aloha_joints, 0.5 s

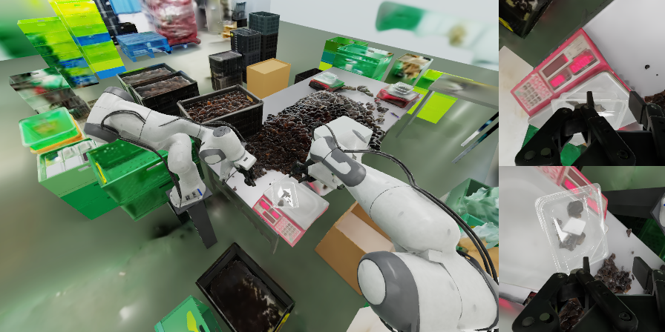R joints 29 22 21 -94 24 118 -3, 385 60 287, -31 40 -86, -54 67 50, 56. L joints -26 -45 -37 -167 -33 146 0, 234 197 242, 30 -22 -93, 59 81 0, 47. Camera -131 -254 994, 40 54 -74, 80 -60 0
[-0.456, -0.791, -0.647, -2.913, -0.572, 2.554, 0.005, 0.53, 0.501, 0.386, 0.365, -1.645, 0.424, 2.068, -0.051, 0.64]

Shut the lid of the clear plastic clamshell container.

[-0.456, -0.791, -0.647, -2.913, -0.572, 2.554, 0.005, 0.53, 0.460, 0.342, 0.365, -1.603, 0.420, 1.956, -0.059, 0.69]
